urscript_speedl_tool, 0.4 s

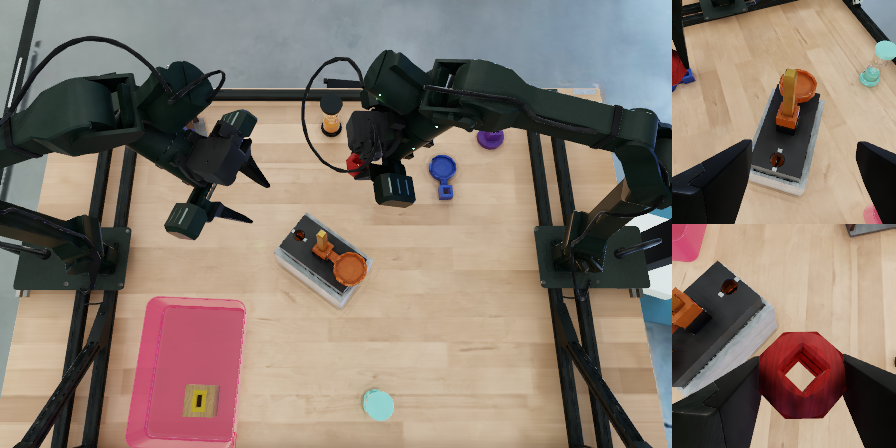R 35 696 326, -56 83 -4, -11 -2 99, 38. L -121 632 240, 66 70 -27, -37 0 -93, 55. Camera 932, -1 95 31, 100 1 0

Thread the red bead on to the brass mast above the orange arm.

speedl(in_tool([0.159, -0.207, 0.012, 0.08, 0.11, -0.08]), a=5) # right
rq_move(255) # right
speedl(in_tool([0.000, 0.000, 0.000, 0.00, 0.00, 0.00]), a=5) # left
rq_move(78) # left
